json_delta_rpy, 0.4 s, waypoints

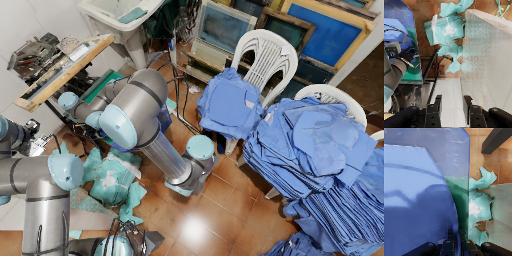R 518 -45 25, -1 0 -100, -13 99 0, 9. L 414 148 428, 47 5 -88, -10 99 0, 34. Camera -167 22 1081, 26 -33 -91, -79 -61 0

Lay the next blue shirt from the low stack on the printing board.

{"right": {"position": {"x": -0.1, "y": 0.0, "z": -0.6}, "rotation": {"roll": 0.0, "pitch": -0.1, "yaw": 0.0}, "grip": 0.41}, "left": {"position": {"x": -0.1, "y": -0.1, "z": 0.2}, "rotation": {"roll": 0.1, "pitch": 0.0, "yaw": 0.0}}}
